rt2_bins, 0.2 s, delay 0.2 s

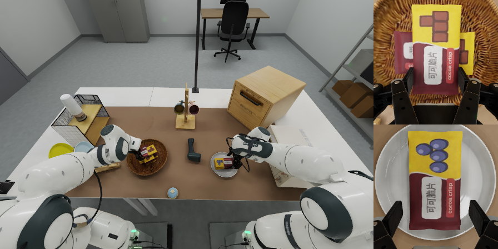R 389 -259 32, -3 33 -94, 100 4 -1, 87. L 415 327 82, 16 -22 -96, -84 -54 -1, 66. Camera -81 17 964, 65 1 -76, 1 -100 -1

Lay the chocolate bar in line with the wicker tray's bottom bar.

0 128 128 128 128 128 128 116 128 128 128 128 128 127 1
